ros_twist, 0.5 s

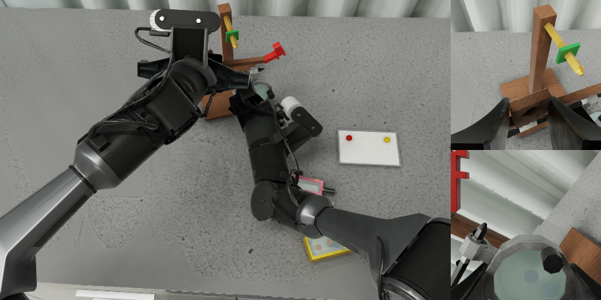R 430 -3 103, 97 20 -11, 1 -52 -85, 58. L 411 77 210, 78 -6 -62, -9 -100 -1, 29. Camera -1 -5 715, 46 7 -88, 6 -100 -4

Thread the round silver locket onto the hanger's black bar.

right_twist: {linear: {x: -0.002, y: 0.014, z: 0.001}, angular: {x: 0.02, y: -0.01, z: -0.02}}
right_gripper: {position: 0.017}
left_twist: {linear: {x: 0.000, y: 0.000, z: 0.000}, angular: {x: 0.00, y: 0.00, z: 0.00}}
left_gripper: {position: 0.000}
